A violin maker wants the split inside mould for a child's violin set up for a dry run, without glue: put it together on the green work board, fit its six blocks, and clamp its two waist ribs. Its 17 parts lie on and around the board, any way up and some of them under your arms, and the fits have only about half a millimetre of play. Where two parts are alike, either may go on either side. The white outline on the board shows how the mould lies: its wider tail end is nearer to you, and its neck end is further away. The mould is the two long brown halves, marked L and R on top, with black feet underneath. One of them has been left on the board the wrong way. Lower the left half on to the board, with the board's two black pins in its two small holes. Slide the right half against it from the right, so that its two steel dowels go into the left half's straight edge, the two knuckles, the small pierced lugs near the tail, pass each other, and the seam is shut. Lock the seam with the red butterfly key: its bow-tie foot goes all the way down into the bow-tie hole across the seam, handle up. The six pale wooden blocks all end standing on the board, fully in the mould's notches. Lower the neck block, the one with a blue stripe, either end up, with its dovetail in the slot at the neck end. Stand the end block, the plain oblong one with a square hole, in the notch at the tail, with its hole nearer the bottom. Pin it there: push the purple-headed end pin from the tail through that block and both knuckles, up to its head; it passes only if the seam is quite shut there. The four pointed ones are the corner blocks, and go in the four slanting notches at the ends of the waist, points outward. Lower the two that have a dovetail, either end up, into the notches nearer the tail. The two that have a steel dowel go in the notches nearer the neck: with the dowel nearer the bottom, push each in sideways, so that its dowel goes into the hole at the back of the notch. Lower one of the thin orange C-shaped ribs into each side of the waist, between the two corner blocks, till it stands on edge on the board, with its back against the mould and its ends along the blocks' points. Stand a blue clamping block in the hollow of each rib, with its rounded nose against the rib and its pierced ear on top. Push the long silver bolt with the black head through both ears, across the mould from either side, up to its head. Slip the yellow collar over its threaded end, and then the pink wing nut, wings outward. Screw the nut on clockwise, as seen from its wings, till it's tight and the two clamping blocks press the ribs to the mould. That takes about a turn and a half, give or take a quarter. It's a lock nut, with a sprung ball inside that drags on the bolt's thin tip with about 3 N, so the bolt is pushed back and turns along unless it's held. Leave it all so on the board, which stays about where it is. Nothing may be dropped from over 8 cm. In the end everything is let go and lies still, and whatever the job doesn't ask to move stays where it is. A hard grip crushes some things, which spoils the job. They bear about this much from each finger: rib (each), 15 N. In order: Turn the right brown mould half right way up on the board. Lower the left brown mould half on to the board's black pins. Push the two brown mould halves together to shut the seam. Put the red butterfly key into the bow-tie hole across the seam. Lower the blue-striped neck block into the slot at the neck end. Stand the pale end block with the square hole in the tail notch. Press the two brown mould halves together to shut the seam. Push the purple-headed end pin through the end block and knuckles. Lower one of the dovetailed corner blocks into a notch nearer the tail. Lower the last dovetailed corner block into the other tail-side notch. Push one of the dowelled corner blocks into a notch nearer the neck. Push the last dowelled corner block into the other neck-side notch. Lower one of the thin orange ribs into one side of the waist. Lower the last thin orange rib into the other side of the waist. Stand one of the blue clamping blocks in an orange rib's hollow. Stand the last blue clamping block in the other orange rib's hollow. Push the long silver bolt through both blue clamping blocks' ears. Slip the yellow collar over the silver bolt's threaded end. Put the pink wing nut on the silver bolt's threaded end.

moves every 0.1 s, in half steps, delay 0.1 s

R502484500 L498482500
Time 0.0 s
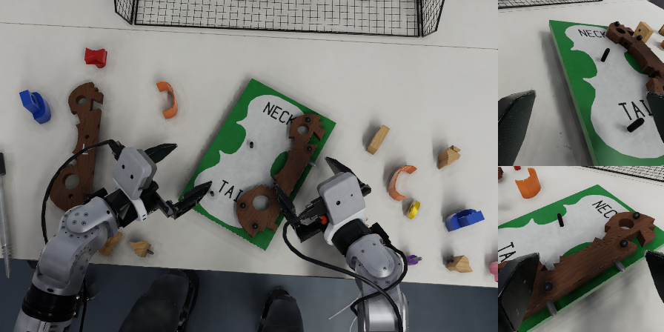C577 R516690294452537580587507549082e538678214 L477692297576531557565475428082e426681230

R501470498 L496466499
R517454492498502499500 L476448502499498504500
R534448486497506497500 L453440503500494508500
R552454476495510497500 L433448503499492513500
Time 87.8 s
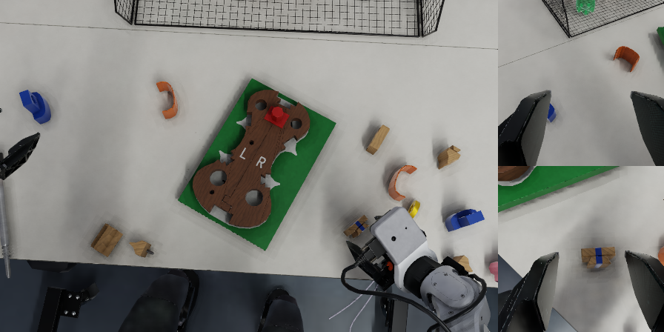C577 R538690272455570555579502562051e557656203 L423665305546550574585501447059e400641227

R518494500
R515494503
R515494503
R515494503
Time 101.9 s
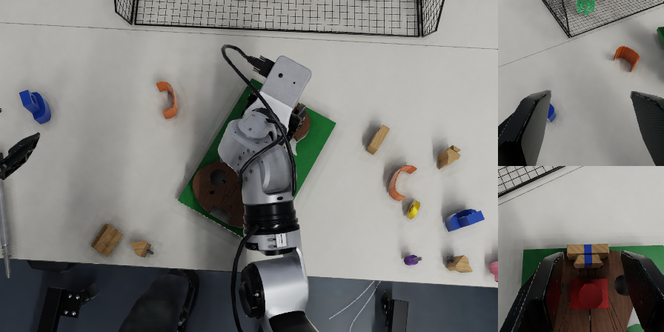C577 R512687321536570561586500450044e506659253 L423665305546550574585501447059e400641227

R505462485487468480488
R504478491491476486493
R499488496496486493500
R494492501
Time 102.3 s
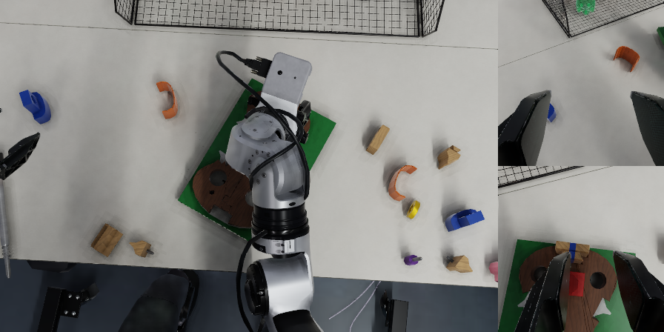C577 R514683319535571562591489461033e507659253 L423665305546550574585501447059e400641227

R492494502
R494498501
R494500501
R496500501
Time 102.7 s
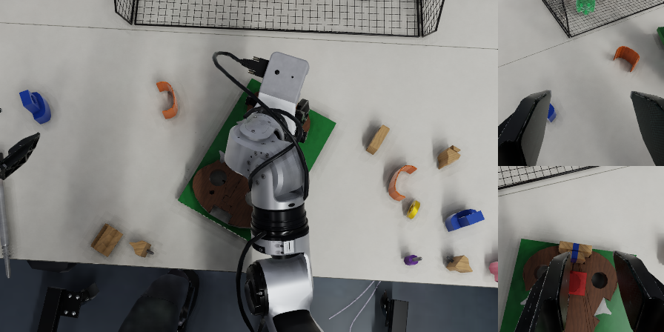C577 R513683319534570563592490462033e507659253 L423665305546550574585501447059e400641227

hold
R505494497494488493500
R511488493488476484500
R517484492486466476500
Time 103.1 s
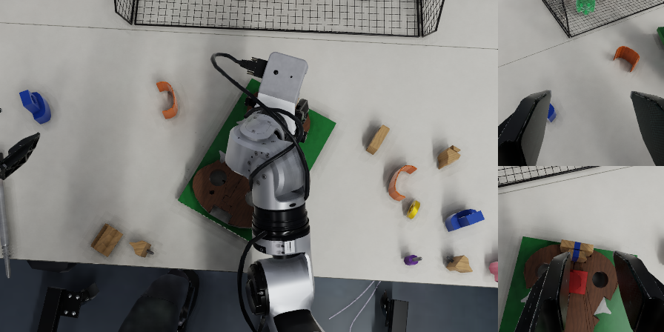C577 R514682319532571563594485468033e509659254 L423665305546550574585501447059e400641227

R515482492486464475500
R515484492486462475500
R512484491484462475500
R512486491484462475500
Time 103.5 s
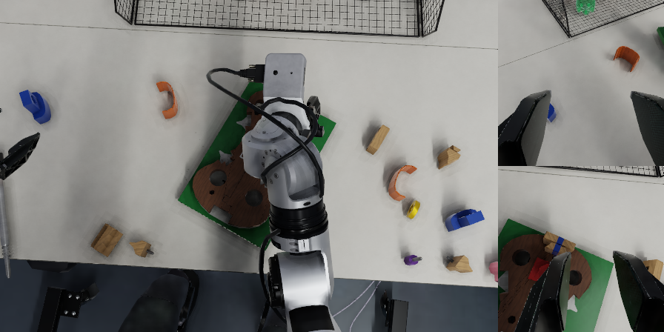C577 R517680318529572563595470491033e515656255 L423665305546550574585501447059e400641227

R510488489484462477500
R512490491484464477500
R508494490483462479500
R507498488482462477500
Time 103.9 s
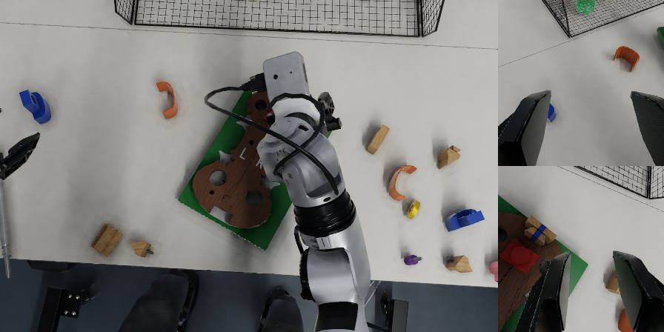C577 R520677317526573564588456515033e524651256 L423665305546550574585501447059e400641227

R514498489482464477500
R510496489484464477500
R513496493485466479500
R515496492487466478500
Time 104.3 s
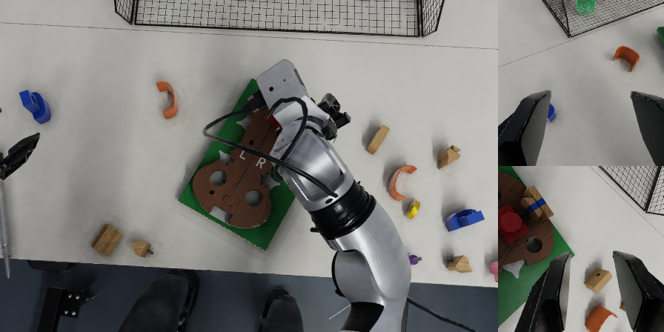C577 R523677314523576561575446539033e532643256 L423665305546550574585501447059e400641227

R515496494487466480500
R518494496489466478500e526440488
R520492499489466478500e520442489
R518498496487466480500
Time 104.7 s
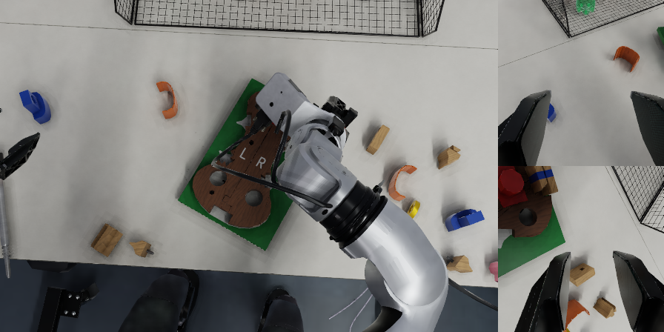C577 R525677313521578559558442557033e536635255 L423665305546550574585501447059e400641227

R518502496487466480500
R521490503493466477500
R520488506493466477500
R520488506493466477500
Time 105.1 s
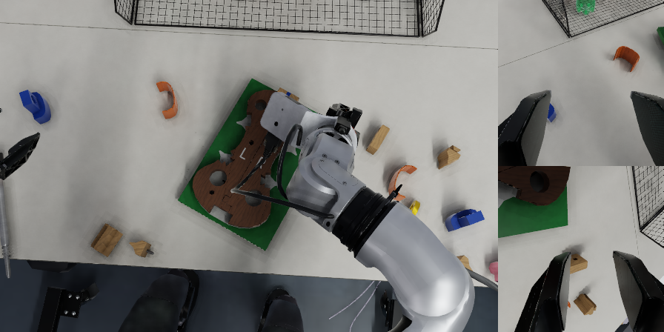C577 R528679310519582554536443574033e539628253 L423665305546550574585501447059e400641227

R520488508493466479500
R518488508495464479500
R518488508495464479500
R516488509495462477500
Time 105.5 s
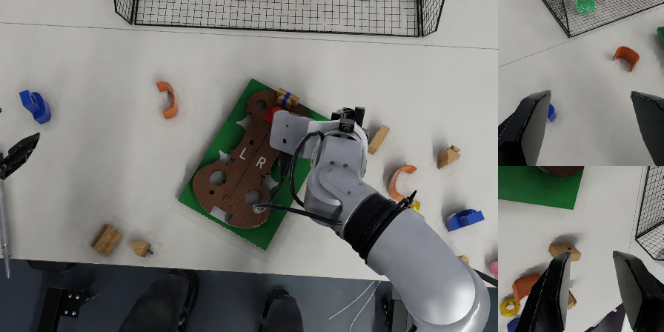C577 R532680308519585550508448585033e540624251 L423665305546550574585501447059e400641227

R517488510495464477500
R517490510495462477500
R519492510493464477500
R519492510495464477500
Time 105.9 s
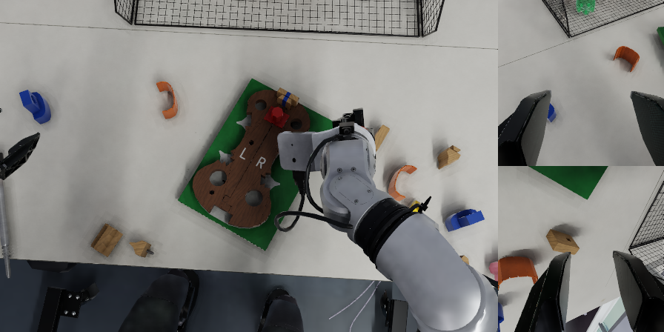C577 R534682307519586547485455588033e541622250 L423665305546550574585501447059e400641227

R519490512495464477500
R519490512495464477500
R521492512495464477500
R521494512495464477500
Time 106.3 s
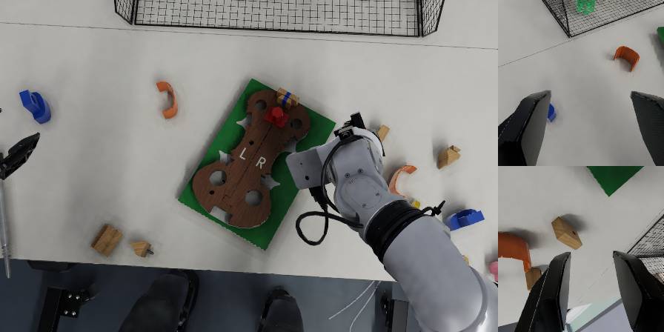C577 R537685305521588543457469585033e542621249 L423665305546550574585501447059e400641227

R521496512495462477500
R521496512495462477500
R519498512495462477500
R520500514495464479500
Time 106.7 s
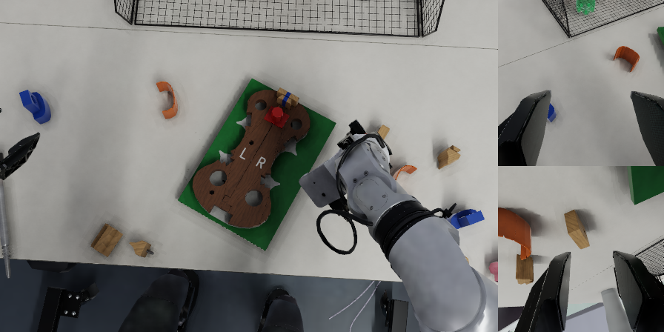C577 R540688303523589540436483575033e542621249 L423665305546550574585501447059e400641227

R518500514497468480500
R514496515500476484500
R510496516501482487500
R508498517502484489500
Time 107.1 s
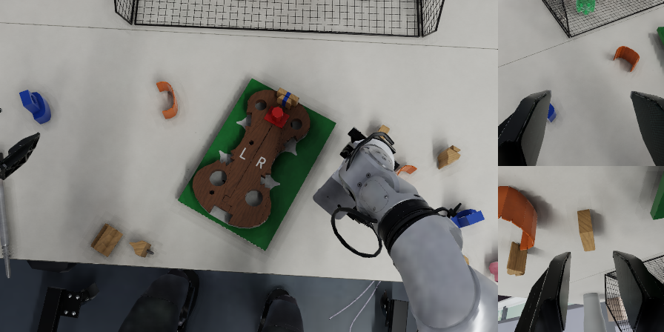C577 R543690302525589539424493564033e542621249 L423665305546550574585501447059e400641227

R508500517502484491500
R510500516502486491500
R510500516502486491500
R508494517504490493500e506512499
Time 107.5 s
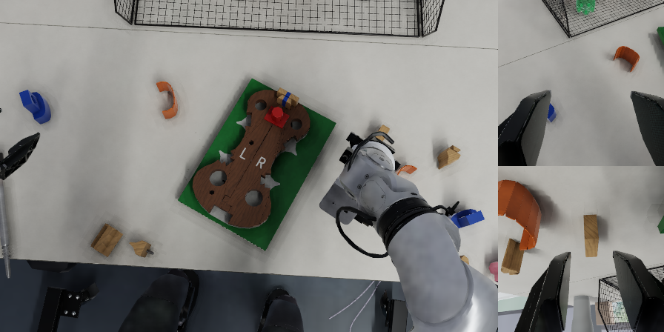C577 R544693302526589538418499557033e541622250 L423665305546550574585501447059e400641227

R504490518505496497500e508508498
R501484520508500500500
R499480523508500500500
R499482521508500500500
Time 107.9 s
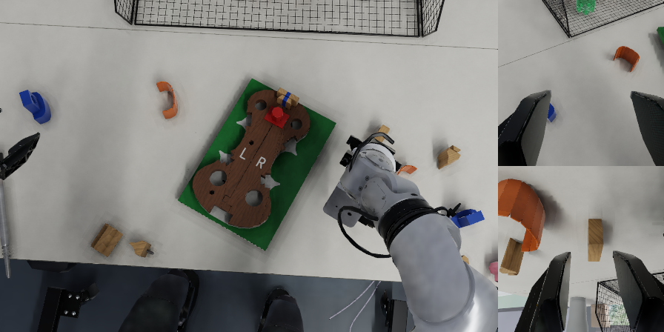C577 R544694302527589538416502554033e542624250 L423665305546550574585501447059e400641227

R501482520508500500500
R500486516508500500500
R500492510
R501496506
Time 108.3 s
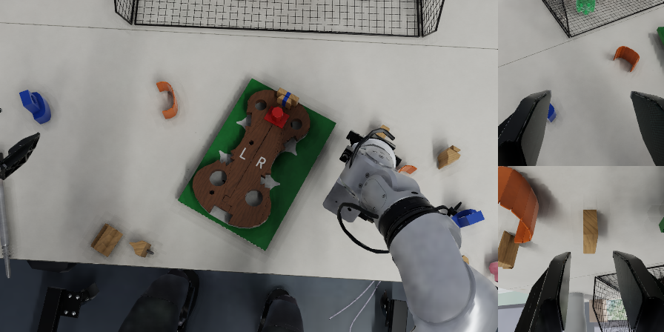C577 R544692304527587541416500554033e542624250 L423665305546550574585501447059e400641227

R501498504
hold
hold
hold
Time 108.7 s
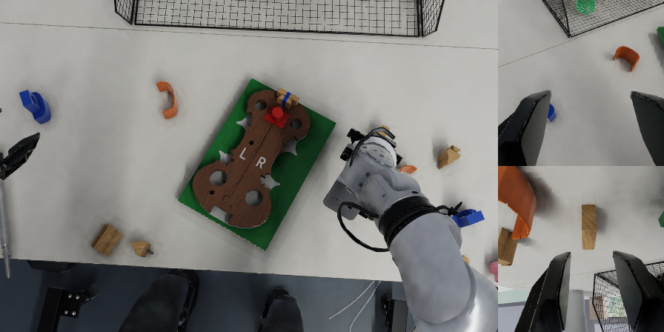C577 R544692304527587541416500554033e542624250 L423665305546550574585501447059e400641227

hold
R505514505
R509528510500502502500
R509534514
R507530513
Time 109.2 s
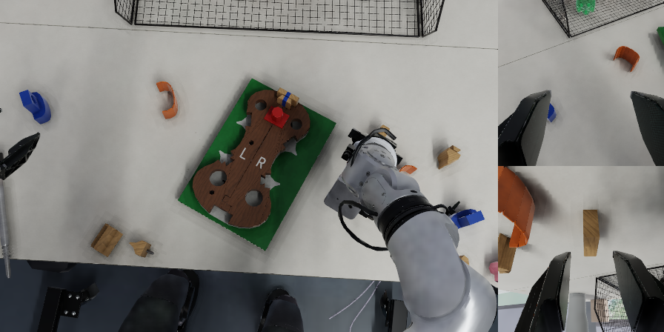C577 R545695305527587541417499555033e541626251 L423665305546550574585501447059e400641227

R507522511
R506518509
R504516507
R503516505
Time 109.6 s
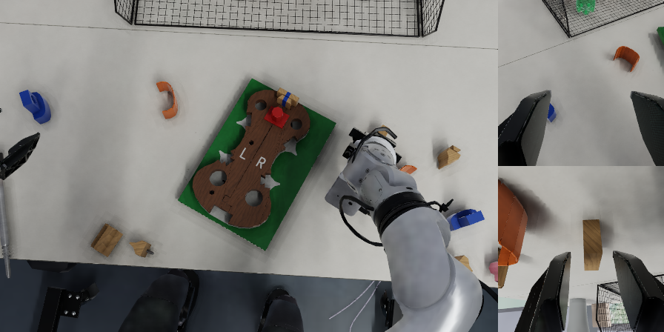C577 R546700307526587541417499556033e540630252 L423665305546550574585501447059e400641227

R503514505
R505512505
R505514505
R503510503
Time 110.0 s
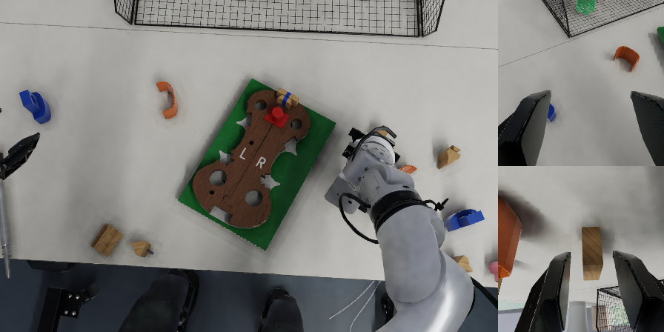C577 R547702308526587542417498556033e539633253 L423665305546550574585501447059e400641227

R502506501500498498473
R502502500500498498473
R501502498498498499485
R501502498498500499493
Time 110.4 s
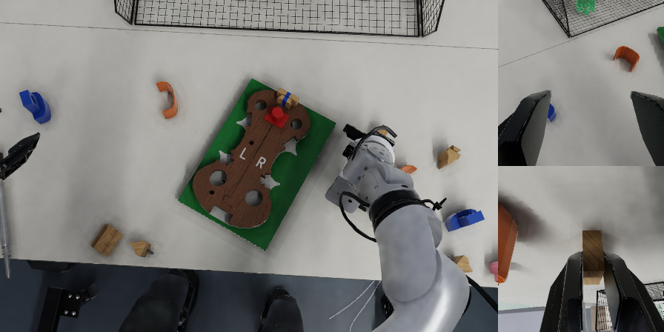C577 R547703308526587542417498555014e539634253 L423665305546550574585501447059e400641227

R501502498498500499493
R501502498498500500493
hold
hold
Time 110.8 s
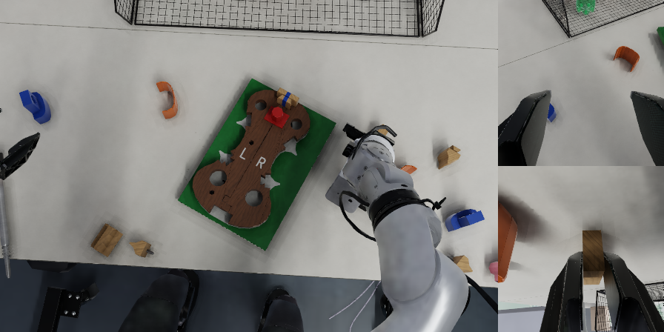C577 R547703308526587542416499555013e539634254 L423665305546550574585501447059e400641227

hold
hold
R500484498
R500468498
R488454494499504506490
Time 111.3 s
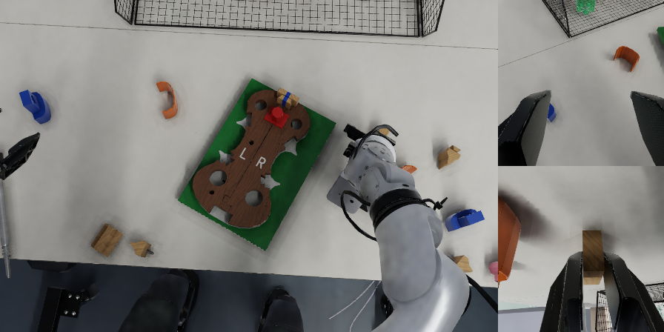C577 R547701308526588540416500555013e539632253 L423665305546550574585501447059e400641227

R480448494501508512490
R462458488498516525490
R449468485496520534490
R443474485493524539490
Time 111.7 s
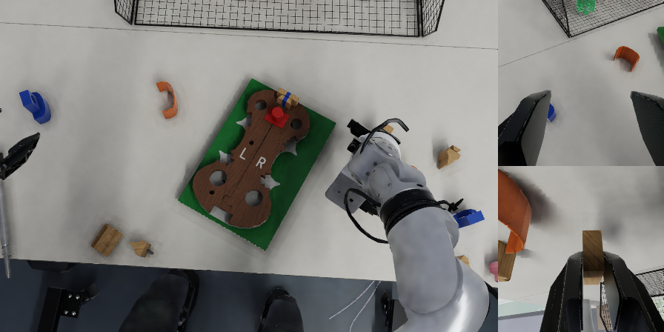C577 R544695305521591536422493562013e541627251 L423665305546550574585501447059e400641227

R441474485493526541490
R441476485495526540490
R441476485495526540490
R441476485497526540490
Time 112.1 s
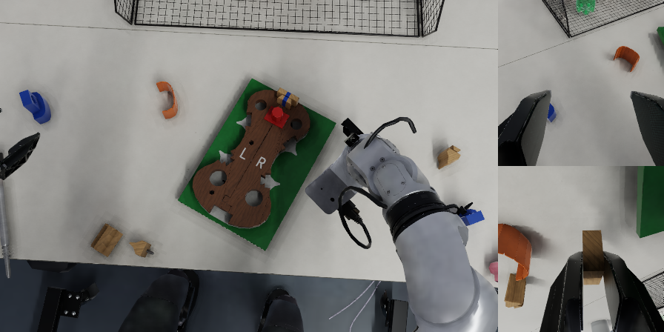C577 R536692301506596528435483574013e543625249 L423665305546550574585501447059e400641227

R440474487497526540490
R440474487497526540490
R438474488495526540490
R439474485495526540490
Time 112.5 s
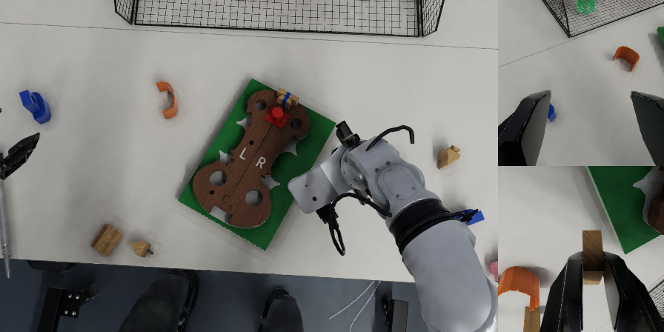C577 R528690297490597524453474584014e545624247 L423665305546550574585501447059e400641227

R439476485495526540490e517504484
R439476485495526540490e519506483
R439478485495526542490
R439476485497524540490
